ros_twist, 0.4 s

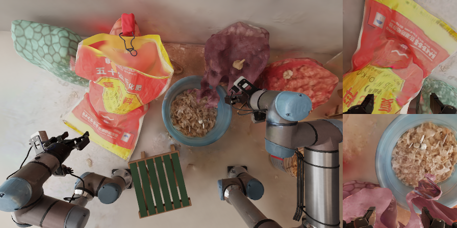R 533 -238 432, 27 7 -96, -22 98 1, 73. L 374 486 438, 48 -1 -88, 2 100 0, 87. Camera 420 72 1095, 5 -2 -100, -2 -100 1

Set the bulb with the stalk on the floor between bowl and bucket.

right_twist: {linear: {x: 0.186, y: -0.152, z: -0.022}, angular: {x: 0.07, y: -0.31, z: 0.01}}
right_gripper: {position: 0.088}
left_twist: {linear: {x: 0.000, y: 0.000, z: 0.000}, angular: {x: 0.00, y: 0.00, z: 0.00}}
left_gripper: {position: 0.087}
